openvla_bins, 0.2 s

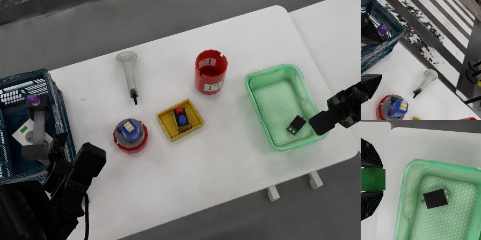R 451 -19 1118, 14 15 98, -51 -84 20, 35. L -245 56 912, -11 -53 84, 82 44 38, 48. Camera 1166, 0 -36 -93

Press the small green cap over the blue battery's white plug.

124 126 122 131 121 115 0 140 127 123 133 123 141 118
